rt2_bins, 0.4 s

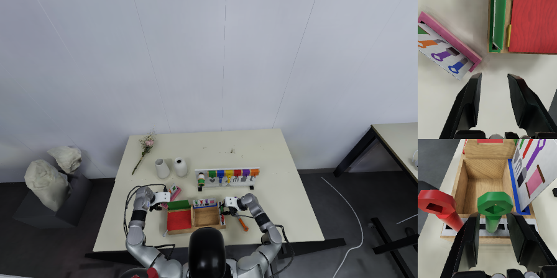R 288 -65 90, -7 85 -52, 100 8 0, 28. L 319 249 115, 3 -23 -97, -100 -7 -1, 30. Camera -54 -19 1076, 65 0 -76, -4 -100 -3

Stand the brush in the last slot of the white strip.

0 130 109 129 121 128 126 163 128 128 128 128 128 128 162
